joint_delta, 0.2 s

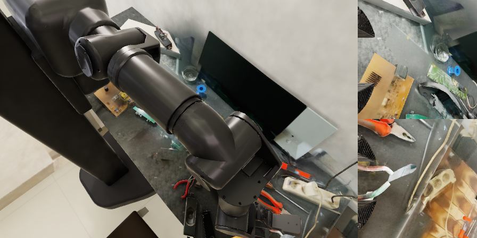R joints 15 -95 66 -85 -146 -25 -5, 119 -790 88, 23 -54 -81, -84 -53 12, 58. L joints -34 103 -95 -128 37 -11 -6, 212 259 173, 36 -61 -71, -86 -51 0, 68. Camera -115 -567 957, 30 35 -89, 75 -66 0

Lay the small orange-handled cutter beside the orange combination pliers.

R448572441603471600469490
